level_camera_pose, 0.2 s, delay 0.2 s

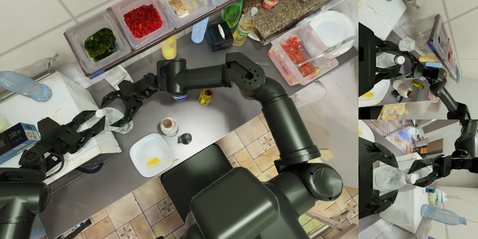R -300 752 130, -82 31 -48, -51 -1 86, 78. L -295 688 129, 41 61 67, 85 1 -53, 33. Camera 1006, 0 99 16, 100 0 0
R425688283418531452449499586078 L426672282541561567585501447033

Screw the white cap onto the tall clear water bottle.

R425688283418531452449500586065 L425673283575562521527500404021
